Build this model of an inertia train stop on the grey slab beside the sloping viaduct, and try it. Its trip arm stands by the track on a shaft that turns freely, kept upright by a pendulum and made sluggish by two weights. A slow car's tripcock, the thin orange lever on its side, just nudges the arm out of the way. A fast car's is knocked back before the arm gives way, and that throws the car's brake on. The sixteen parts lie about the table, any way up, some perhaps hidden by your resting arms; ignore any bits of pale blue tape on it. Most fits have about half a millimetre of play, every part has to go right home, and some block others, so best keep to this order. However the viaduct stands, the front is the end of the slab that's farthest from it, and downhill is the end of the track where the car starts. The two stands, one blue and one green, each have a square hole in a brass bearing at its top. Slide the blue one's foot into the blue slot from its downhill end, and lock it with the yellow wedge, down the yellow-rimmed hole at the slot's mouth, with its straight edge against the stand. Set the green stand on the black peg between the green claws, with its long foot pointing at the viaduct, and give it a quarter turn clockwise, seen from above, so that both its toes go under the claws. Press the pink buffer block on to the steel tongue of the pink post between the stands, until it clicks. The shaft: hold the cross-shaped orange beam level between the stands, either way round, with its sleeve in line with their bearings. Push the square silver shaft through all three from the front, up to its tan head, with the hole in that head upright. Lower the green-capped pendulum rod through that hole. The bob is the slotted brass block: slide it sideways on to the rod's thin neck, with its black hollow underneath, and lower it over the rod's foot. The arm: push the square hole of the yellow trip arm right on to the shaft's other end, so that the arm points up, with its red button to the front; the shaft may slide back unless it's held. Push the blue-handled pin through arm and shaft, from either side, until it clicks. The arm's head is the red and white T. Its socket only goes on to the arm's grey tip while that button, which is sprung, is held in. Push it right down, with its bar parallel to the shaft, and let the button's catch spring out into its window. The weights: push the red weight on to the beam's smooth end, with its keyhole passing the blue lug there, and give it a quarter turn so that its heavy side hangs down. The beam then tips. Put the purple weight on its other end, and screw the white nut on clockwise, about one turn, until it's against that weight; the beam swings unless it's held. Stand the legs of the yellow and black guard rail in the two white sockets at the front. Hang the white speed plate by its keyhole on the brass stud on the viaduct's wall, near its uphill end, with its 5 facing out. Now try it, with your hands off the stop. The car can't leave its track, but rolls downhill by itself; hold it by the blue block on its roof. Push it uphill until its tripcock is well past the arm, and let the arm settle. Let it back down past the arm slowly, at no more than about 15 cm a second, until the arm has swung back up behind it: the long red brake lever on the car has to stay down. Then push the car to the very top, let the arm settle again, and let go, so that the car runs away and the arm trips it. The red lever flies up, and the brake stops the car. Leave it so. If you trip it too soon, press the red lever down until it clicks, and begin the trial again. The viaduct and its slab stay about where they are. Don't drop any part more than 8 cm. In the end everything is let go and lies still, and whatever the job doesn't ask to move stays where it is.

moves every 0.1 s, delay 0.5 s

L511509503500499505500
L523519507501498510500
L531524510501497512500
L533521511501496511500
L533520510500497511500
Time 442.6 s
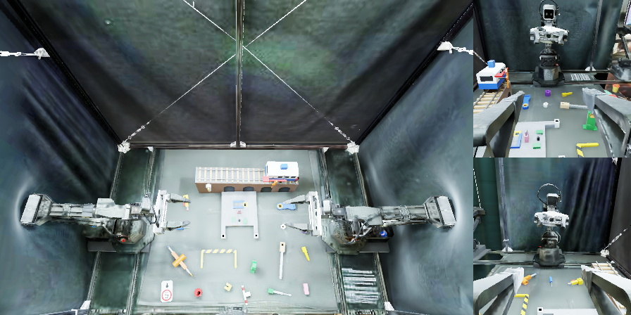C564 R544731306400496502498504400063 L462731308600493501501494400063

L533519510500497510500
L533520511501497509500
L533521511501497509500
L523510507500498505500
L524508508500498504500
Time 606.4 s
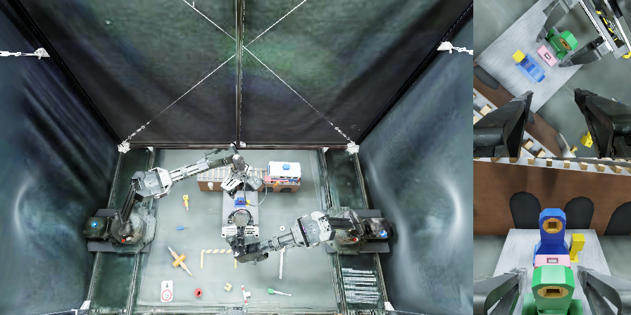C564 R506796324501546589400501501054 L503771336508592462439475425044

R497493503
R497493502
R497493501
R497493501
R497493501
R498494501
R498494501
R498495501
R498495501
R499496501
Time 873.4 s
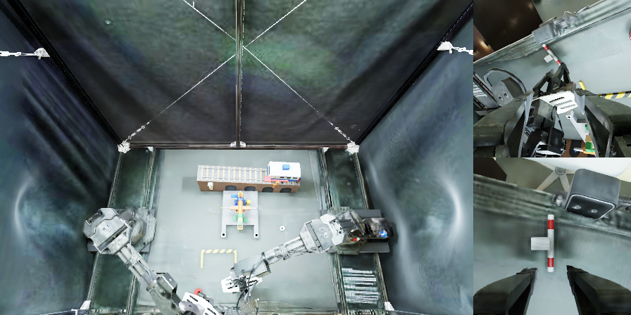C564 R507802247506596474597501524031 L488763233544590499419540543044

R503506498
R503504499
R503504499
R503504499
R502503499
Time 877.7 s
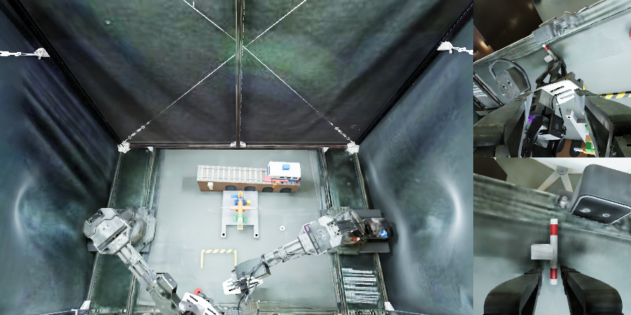C564 R509807245507596474597500525012 L488763233544590499419540543044

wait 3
R501486503500502501494
R501472505499503503494
R503468514497508509494
R503468522496513514494
R502475527495517518494
R503481529495517518494
R504485528495517519494
R504487528496517519494
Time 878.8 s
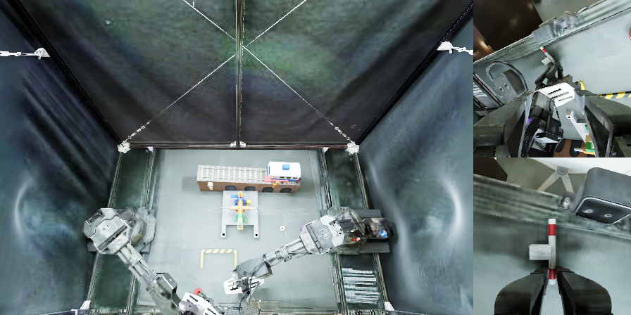C564 R510805246505596474597501524006 L488763233544590499419540543044

R504488529496516519494 L511504510500498498500
R504488529497516519494 L521508520500496497500
R504490527498514517494 L527513531501495497500
R503492524499512515494 L530515539502493497500
R503492523499511514494 L529516540503494497500
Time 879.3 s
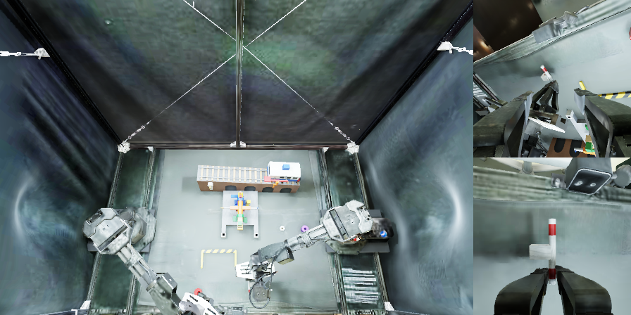C564 R514798256476592469597526502006 L488763233544590499419540543044

R501494516499508509494 L518513527502496499500
R501494516499507509494 L516512528502496499500
R502495519500508510494 L518513532502496498500
R503493522500510513494 L522515540502495498500
R501494517500507509494 L517512532502496499500
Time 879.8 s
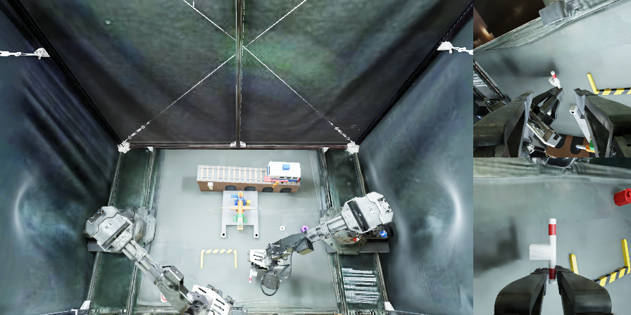C564 R517795267449582473586548484006 L496765241548588501419544539044

R502494516500507509494 L515512533502496499505
R503495520501508511494 L515514534502496498505
R504494522501509513494 L518516542502495498500
R503495516501507509494 L513513534502495499500
R504495516501507509494 L511514534502495499500
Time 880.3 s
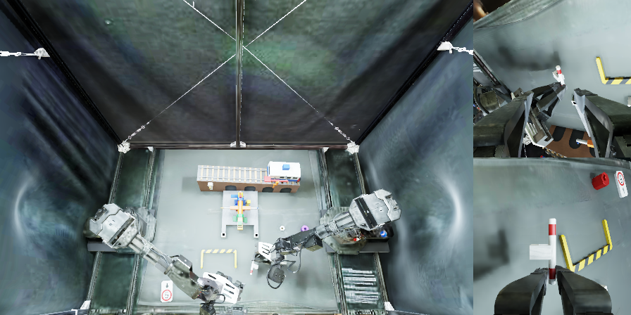C564 R519794273435573479576560475006 L504768252552585505419547535044

R505494517502507510494 L512515535502496499500
R506494518502507511494 L514517540502496499500
R504494513502505509494 L511514535502496499500
R504495511501504508494 L509515527501497500500
R503495510501504507494 L507516521
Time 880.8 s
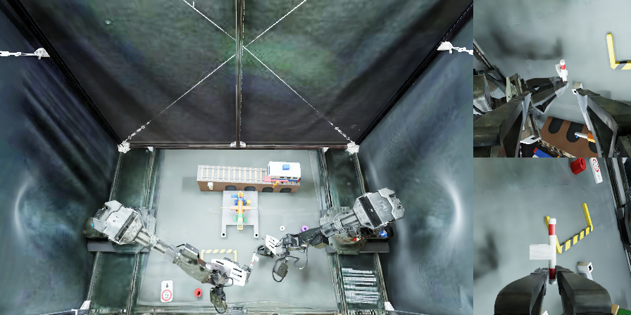C564 R521792280424564487564570469006 L510771264554583509419549532048

R503496510501503506494 L507516521501498501500
R502497508501503505494 L505515520501497501500
R503498506501502504494 L504513517
R502499505501502503494 L503512515
R502500504501502503494 L502511514501498500500
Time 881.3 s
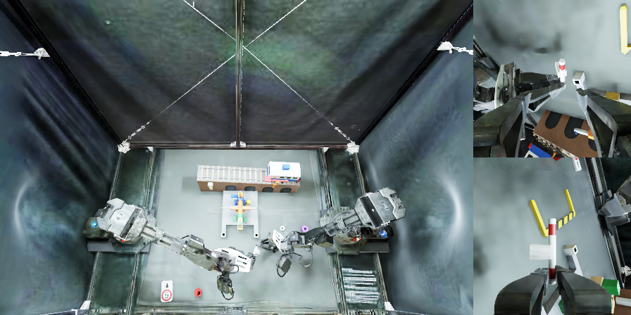C564 R523790288415552497550580466006 L516776275557582512420551530048

R502501503 L502511514
R502501503501501502494 L502511514
R502502504501501502494 L502510514
R502504502 L501508512
R501504500 L499507510
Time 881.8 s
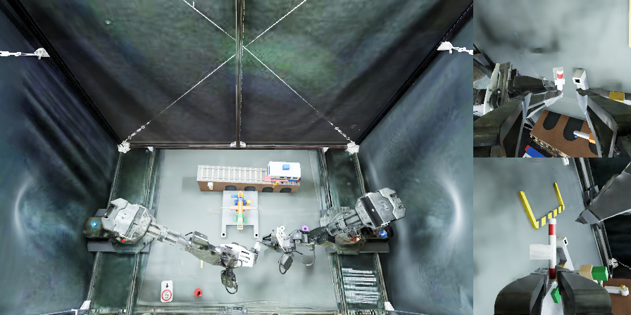C564 R524788291411546501543584466006 L518779280557581513420551530048

R501505499 L499505508
R500504499 L498505508
R501504499 L498505507
R501504499 L498505508
R501504499 L498505508
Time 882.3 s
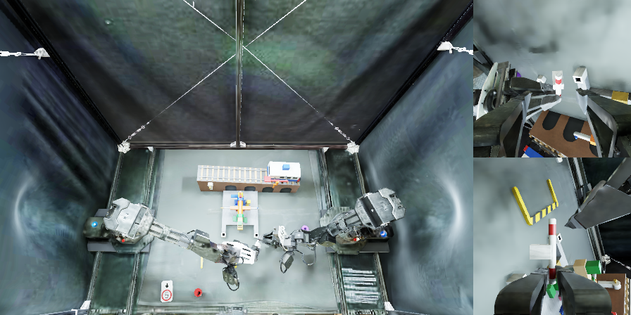C564 R525788293410543504539586467006 L520781282557581514420552530048

R501504499 L498505508
R501504499 L499504506
R501504499 L500503504
R501504499
R501503499
R500503499
R500503499
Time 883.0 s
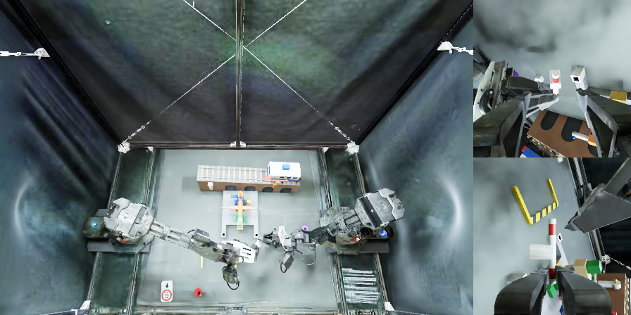C564 R525788293410543504539586467006 L519782284557581514419551529048

R500502499
hold
hold
hold
L504506503
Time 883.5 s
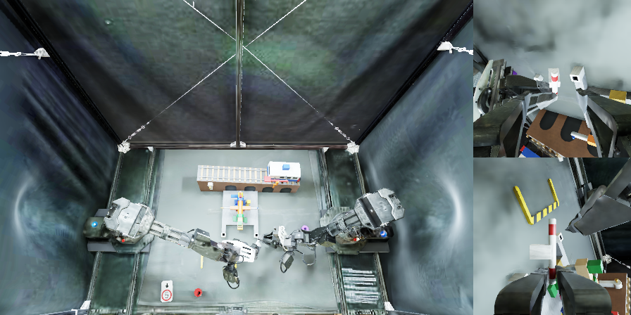C564 R525788293410543504540585466006 L520782284557581515419551529048

L507512505500499500500
L508512506
L508508504
L509506501
L509504500
L510501499
L509499499
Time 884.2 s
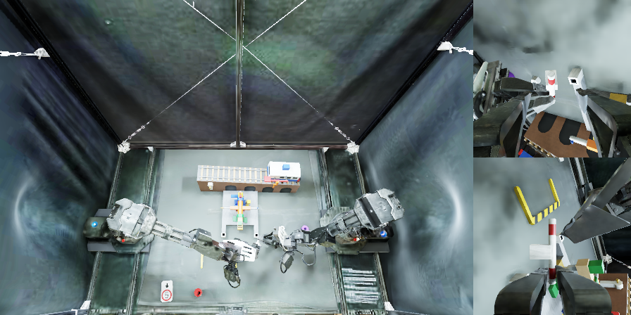C564 R525789292410544504540585466006 L520786285556582515419550529048

L509498499
L509499499
L509499500
L508496499
L507495499
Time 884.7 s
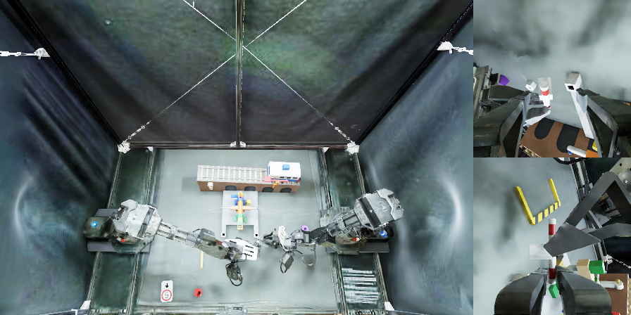C564 R525789292410544504540585466006 L522791287555582516418549529048

L506494498
L505493498
L505494498
L505494498
L505494498
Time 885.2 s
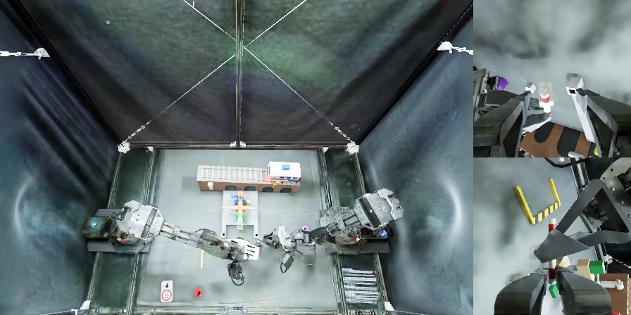C564 R525789292410544504540585466006 L523793287555582516418549529048

L505494498
L505494498
L503495499
L503495499
L503495499
L503495499
L503495499
L503495499
L502496499
L502496499
L502496499
L501497499
L502497499
L501498499
L501497499
L501497499
L501498499
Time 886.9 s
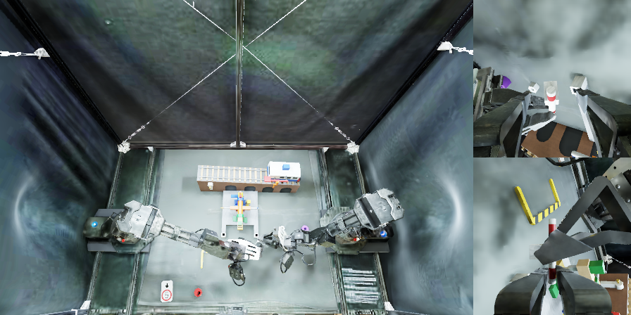C564 R525789292410544504540585466006 L525792287556582515419550529048

L501497499
L501498499
hold
L501498499
hold
L501499499499500500460
L501498499499500500460
L501498500500500500472
L500499501500500500491
L500499501500500500493
L500499501500500500493
L500499501500500500493
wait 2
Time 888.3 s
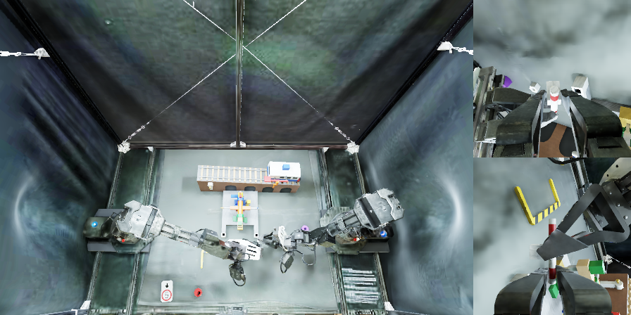C564 R525789292410544504540585466006 L525791287556582515419551528014

hold
hold
R500500500500500500516
R501501500500500500516
R500501500500500500512
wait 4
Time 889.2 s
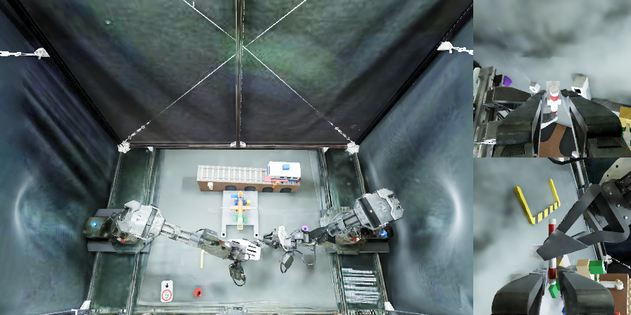C564 R525789292410543504540585466009 L525791287556582515419551528014

R507495500
R513493500
R516492499
R515493500
R513494500
R511495500
R511497500
R511497500
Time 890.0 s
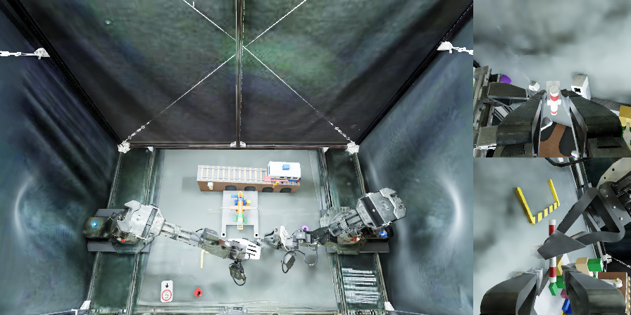C564 R527788292410543504540585466021 L525791287556582515418551528014

R510497500
R509497500
R506499501
R504500501
R503501501
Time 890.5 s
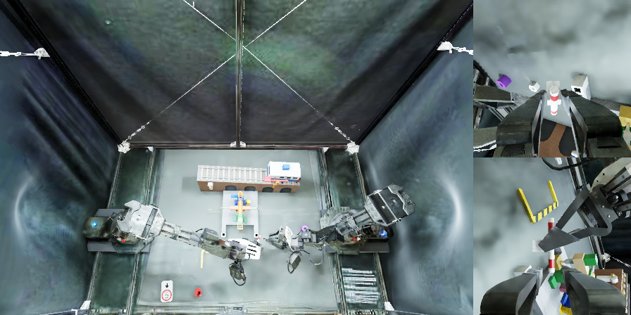C564 R531785292410543504539585466021 L525791287556582515418551528014

R503500500
R503501500
R502501500
R502500501
R502500501
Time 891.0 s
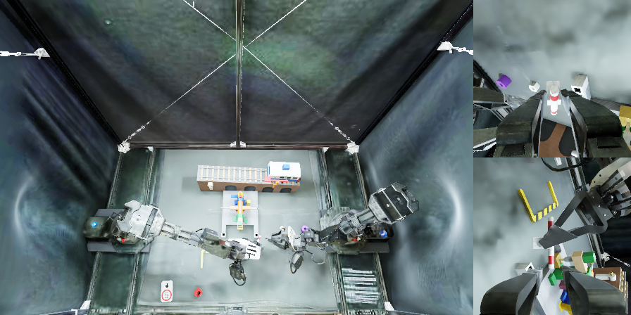C564 R533784292410543504539585466021 L525791287556582515418551528014

R502500501
R502501501
R502501501
R502501501
R502500501
R502500501
R505493506501496499500 L499494514503498502490
R507486511502493499500 L498489529506495504490
R506489513502495499500 L499490525505495503490
R502493511503495498506 L498488531505494504490
R499495508504494497506 L497484535506494505490
R496493511506493497500 L496480540507492506490
R495494508504496498500 L497486531505494504490
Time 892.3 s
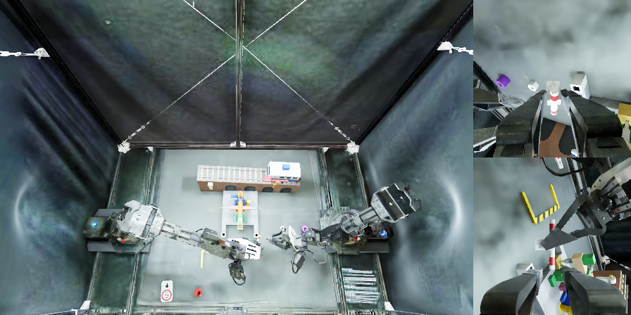C564 R534782292410543500541585467021 L524791289554582517417549528014

R493493508506495498500 L495485530504494504490
R492493507508493497500 L492481532505494505490
R491492510510493496500 L490479538506492507490
R493494508507496497500 L494483531504494504490
R493493507508496498500 L491484529504494505490
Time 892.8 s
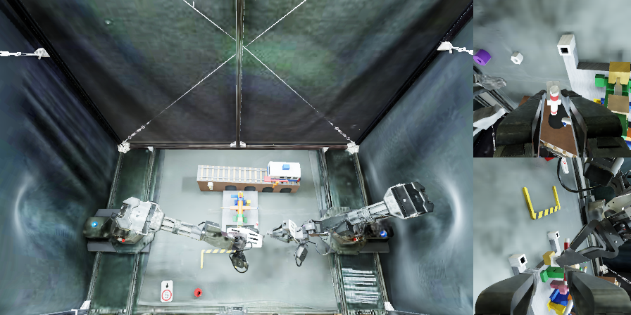C564 R535779296412547494547585477026 L522786302546584529412539525014

R494495507510495497500 L487481531504494507490
R493495509511494496500 L484478536505492508490
R494495507508496497500 L489483528503494505490
R494495509509497497506 L487485527503494506490
R494496510511497497506 L483482528503493507490
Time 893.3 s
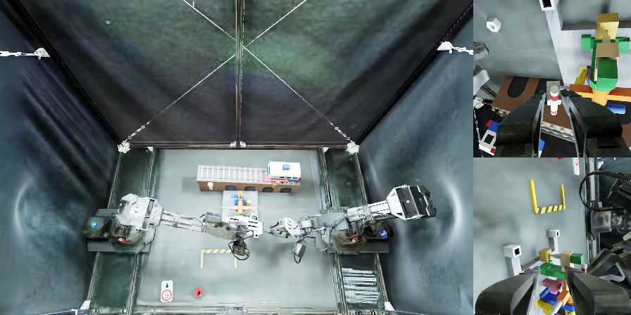C564 R533778298415552492553584492026 L519779314536585538407530521014

R493495512512496496500 L479479533503492509490
R494495510509498497500 L484484527502494506490
R494497510510497497500 L481490526502493507490
R493499510513496496500 L475494528502493509490
R494500510513496495500 L474496529502493510490
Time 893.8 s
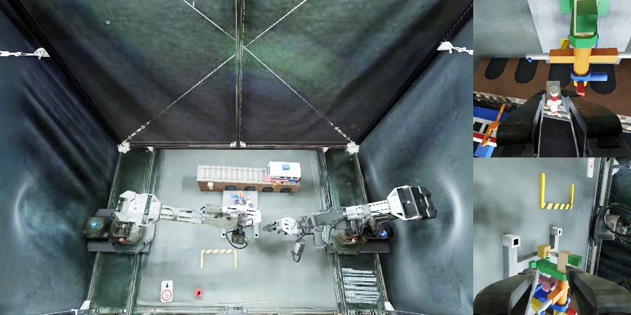C564 R531777300419558493558581508030 L513772325524586545403519514014

R494500514516497495500 L483497521501494506490
R492498517519496495500 L492499511501497503490
R491499518523495495500 L497500504
R491499517524495495500 L499499503
R491498517525495496505 L499500503
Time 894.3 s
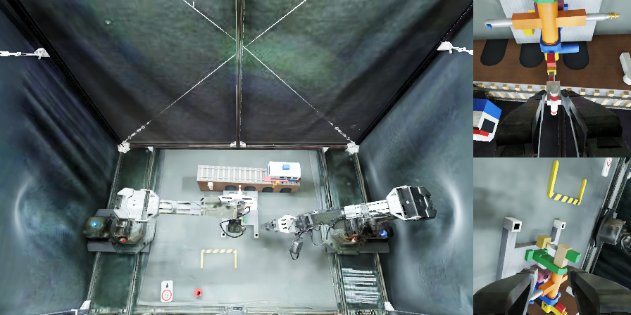C564 R530777303422563498561576524032 L505767334510587548401508506014

R491497518524495497505 L499500503
R490497520524495498505 L499499503
R490497520524495498500 L499500503
R489496520525496499500 L499500503
R488495520525496499500 L499500503
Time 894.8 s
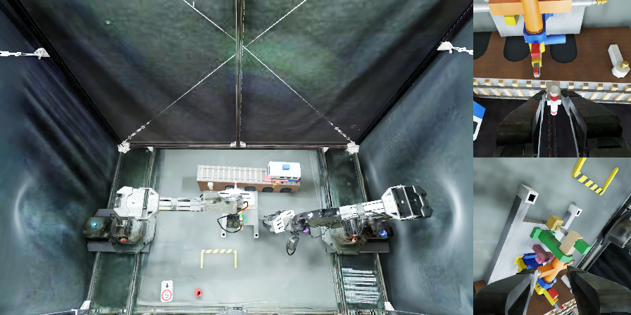C564 R527777311428568514565559549033 L501767339504587549400503502014

R487494519525495500500 L499499503
R486493519524495502500 L499500503
R485495520524494502500 L499499503
R486496521523494502500 L499500503
R491497517517496502500 L499500503
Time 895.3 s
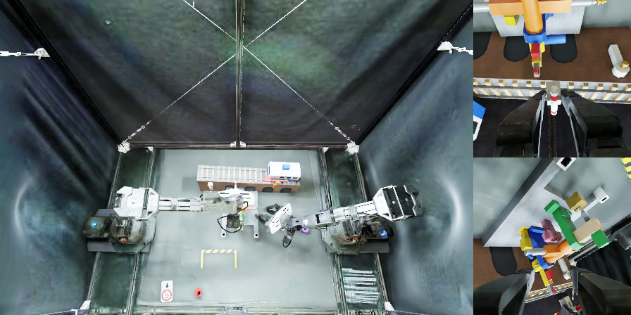C564 R524778319429562533563536569038 L501767339504587549400503502014

R493499516512497501500 L499500503
R493501513509498501500 L499499503
R493502514508498501500 L499499503
R494501512507498501500 L499499503
R495500511507499501500 L499500503
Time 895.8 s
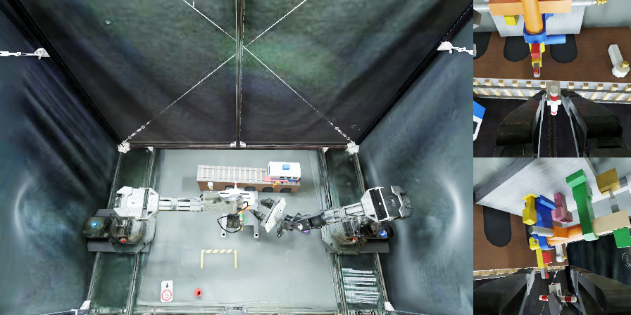C564 R519776325424548544556514581038 L501767339504587549400503502014

R494499511507499501500 L499500503
R494498511506499502500 L499500502
R494497510505499502500 L499499503
R495496508504500502500 L499499503
R497496506503501501500 L499500502
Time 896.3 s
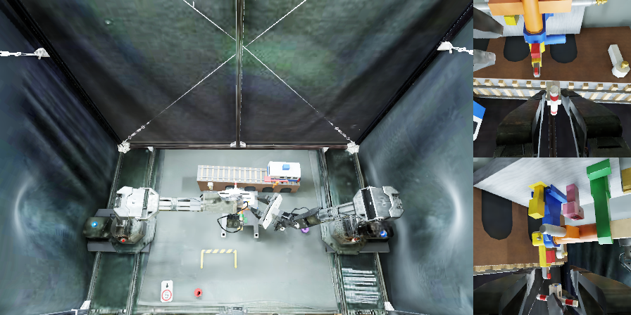C564 R516777330421541546552504585038 L501767339504587549400503502013

R498496504 L500499502
R498496505 L499499502
R498496504 L500499502
R498496504 L500500502
R498496504 L500499502
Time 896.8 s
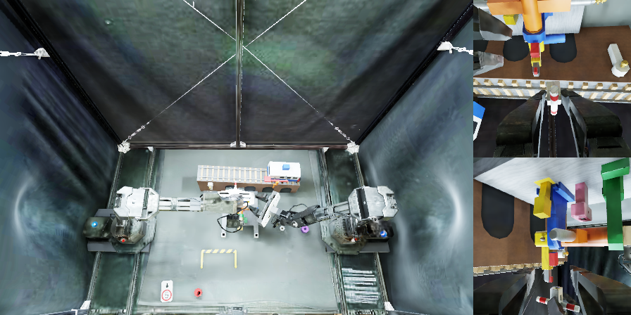C564 R514778332420537547550500586038 L501767339503587549400503502013

R498495504 L500499502
R498495504 L499499503
R498495504 L499500503
R498495504
R498495504
R498495504
R498495504
R498495504
R499496503
R499498502
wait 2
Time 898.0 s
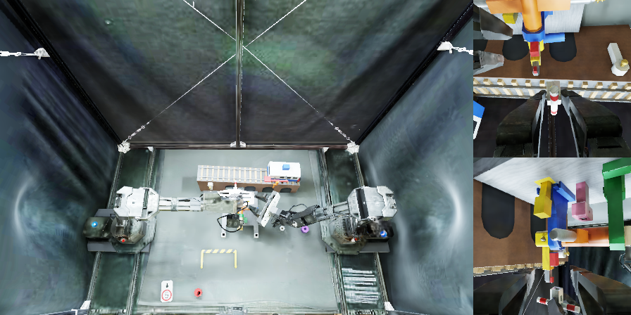C564 R514778332420537547551500586038 L501767339503587549400503502013

hold
hold
hold
hold
hold
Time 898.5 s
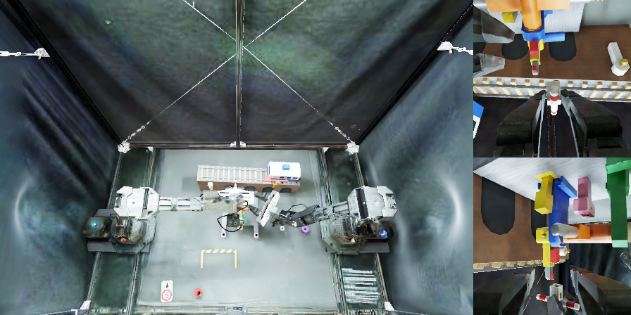C564 R513777333420536548551499586038 L500767340503587550400503502013

R500499500
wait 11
R493503504
R487505508
R486507509500500499500
R488507508
R489506507
R490505506
R491504505
R494503503
R494503504
R493503504
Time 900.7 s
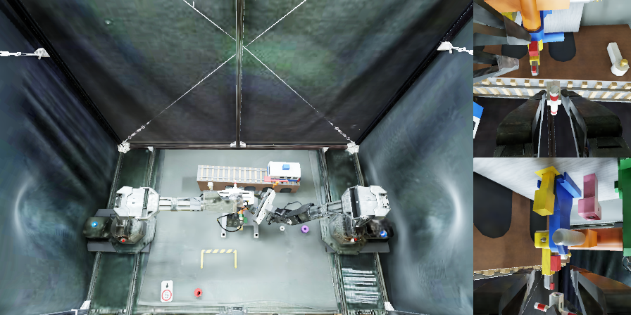C564 R509779335420536548551498586038 L500767340503587550400502502013

R493504505
R495502503
R498502501
hold
hold
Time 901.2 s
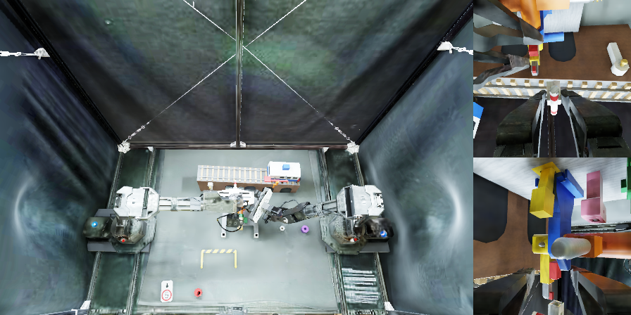C564 R506780337420537548551497586038 L500767340503587550400502502013

hold
hold
hold
hold
hold
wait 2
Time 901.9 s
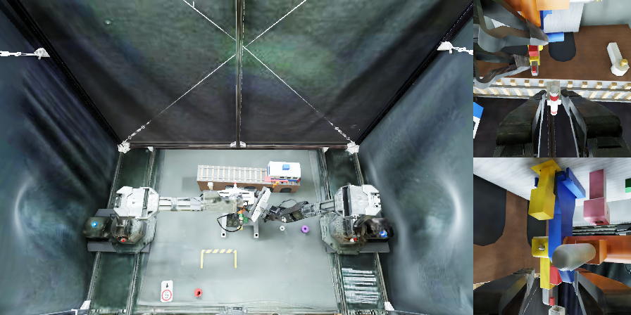C564 R505781338420537548551498586038 L500767340503587550400502502013

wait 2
R500499500500500500469
R500499500500500500469
R500499500500500500482
R500499500500500500490
R499500499500500500491
R500500500500500500491
hold
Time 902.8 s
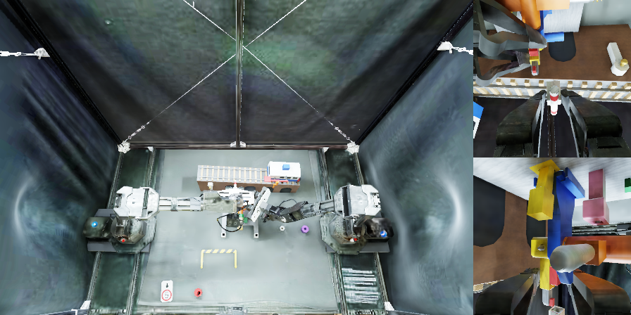C564 R504781338420537548551498586022 L500767340503587550400503502013

hold
hold
hold
L505501499501500498490
L509502498501501497490
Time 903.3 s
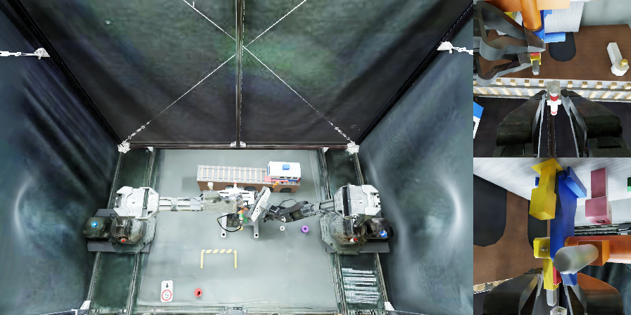C564 R504781338420537548551498586018 L500767340503587550400503502013

L510502498502501497490
L510504497502501497490
L510505496
L509509495
L508511494501502500490
L508509495
L505507496
L503507496
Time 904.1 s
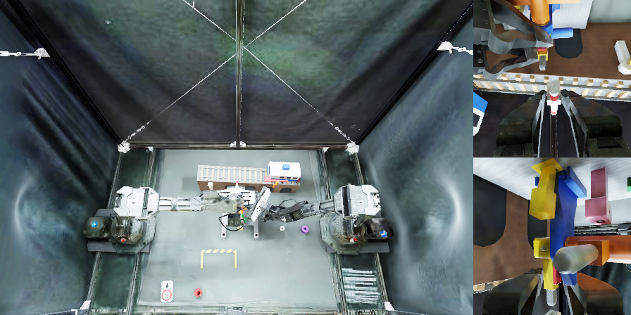C564 R504781338420537548551498586018 L503766341507586551400507502013

L503507496
L502507496
L502507496
L502507496
L502507496
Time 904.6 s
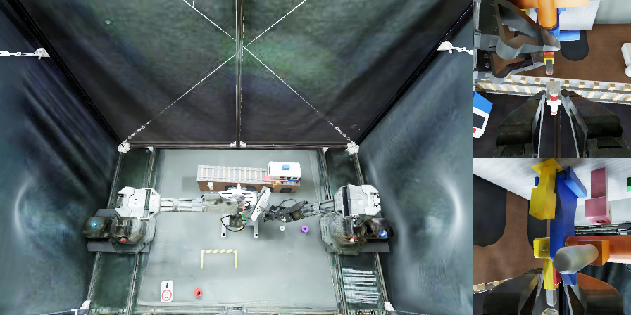C564 R504781338420537548551498586018 L504767340508585552400508503013

L502507496
L502507496
L502505497
L501504497
L501504497
L502503497
L501504497
L501504497
L502503497
L501504497
L501504498
L502504497
L501504497
L501504497
L502505496
L503506494
L503506495
L502504496
L502503497
L502503497
L502503497
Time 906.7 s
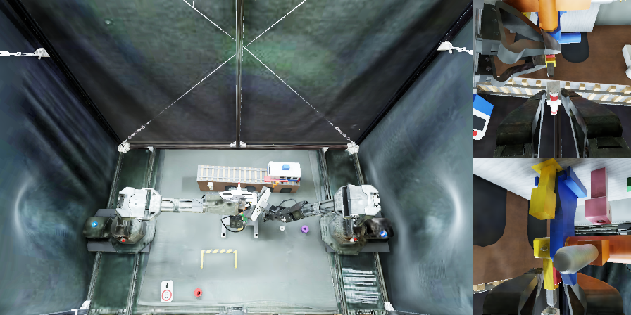C564 R504781338420537548551498586018 L505768340508585552400508503013

L502503498
L502503497
L502501498
L502501499
hold
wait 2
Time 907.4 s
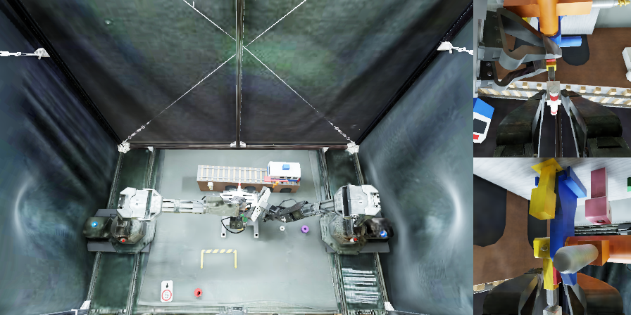C564 R504781338420537548551498586018 L505769339508585552400507503013

hold
L501500500
L501501501
L501502500
L500504500500500499490
L499503500
L498503501
L497503501
L496503500
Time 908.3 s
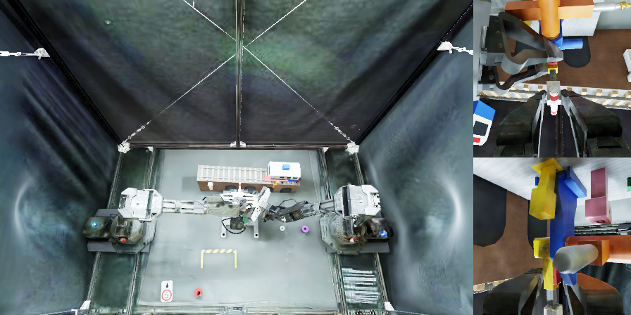C564 R504781338420537548551498586018 L505770339508585552400507503013

L497502500
L497502500
L496502501
L497502500
L497502500
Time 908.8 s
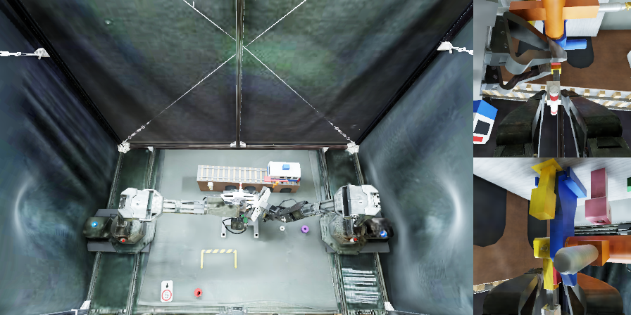C564 R504781338420537548551498586018 L506770339509585552400509504013

L496502501
L497502500
L497502500
L496502501
L497502500
L496503501
L497502500
L497502500
L497502500
L496502501
L497502500
L496501500
L495500500
L494500500
L494499500
L495500500
L495502500
L496503501
L496503500
L497502500
L497502500
L497501501
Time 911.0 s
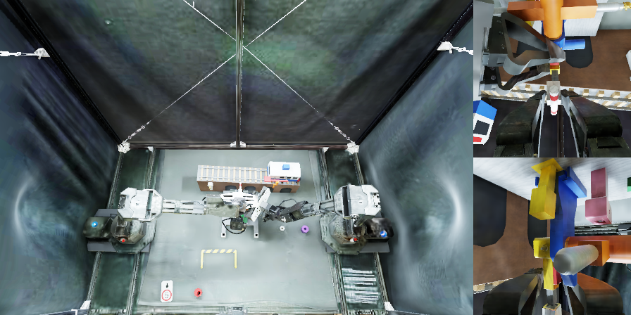C564 R504781338420537548551498586018 L506770339509585552400508504013

L497501501
L497500500
L497500500
L498499499
L498499499
L498499500
L498499500
